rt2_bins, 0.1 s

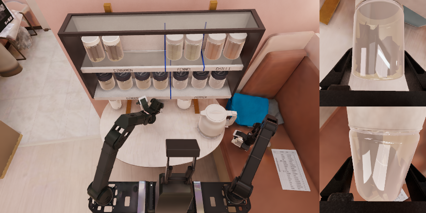R 338 -532 97, 25 -2 -97, 78 -59 21, 79. L 442 102 378, 71 10 -70, 33 -92 21, 79. Camera -173 23 1320, 57 1 -82, -1 -100 -3

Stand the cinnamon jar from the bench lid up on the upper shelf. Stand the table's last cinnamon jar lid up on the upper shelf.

0 128 128 128 128 128 128 159 128 128 128 128 128 128 156
